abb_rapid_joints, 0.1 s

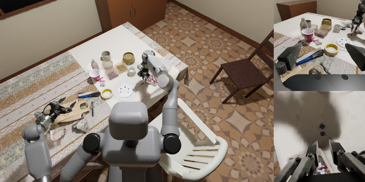R joints -135 -86 71 36 49 22 -78, 647 -78 36, -7 6 -100, 74 68 -1, 26. L joints 135 -52 -122 -120 -74 26 50, 301 452 265, 89 -38 -27, -38 -92 4, 88. Camera -186 -44 1168, 53 3 -85, 3 -100 -1
T_ROB_R: MoveAbsJ [-135.2,-86.0,71.0,36.0,49.0,21.9,-78.2], vmax, fine, tool0;
T_ROB_R: g_MoveTo 25.8;
T_ROB_L: MoveAbsJ [135.1,-51.6,-122.4,-120.0,-74.4,25.6,50.5], vmax, fine, tool0;
T_ROB_L: g_MoveTo 88.2;

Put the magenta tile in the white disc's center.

T_ROB_R: MoveAbsJ [-135.3,-86.0,70.9,37.2,48.9,21.4,-77.0], vmax, fine, tool0;
T_ROB_R: g_MoveTo 27.4;
